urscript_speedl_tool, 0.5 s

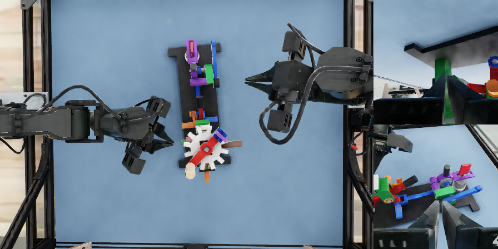R 122 510 80, -79 59 15, 18 -2 98, 3. L -64 616 -60, 68 67 -31, 41 0 91, 3. Camera 697, -3 100 -2, 100 3 0

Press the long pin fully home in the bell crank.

speedl(in_tool([0.000, 0.000, 0.000, 0.00, 0.00, 0.00]), a=5) # right
rq_move(246) # right
speedl(in_tool([0.000, 0.000, 0.006, 0.00, 0.00, 0.00]), a=5) # left
rq_move(249) # left
